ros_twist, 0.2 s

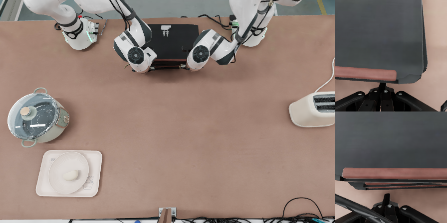R 227 -118 25, -36 -1 -93, -1 100 0, 0. L 214 150 26, -39 -2 -92, -4 100 0, 1. Camera 854 30 1052, -34 -1 -94, 1 100 -2

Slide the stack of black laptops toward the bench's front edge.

right_twist: {linear: {x: 0.000, y: 0.000, z: 0.000}, angular: {x: 0.00, y: 0.00, z: 0.00}}
right_gripper: {position: 0.000}
left_twist: {linear: {x: 0.000, y: 0.000, z: 0.000}, angular: {x: -0.01, y: -0.01, z: 0.01}}
left_gripper: {position: 0.000}
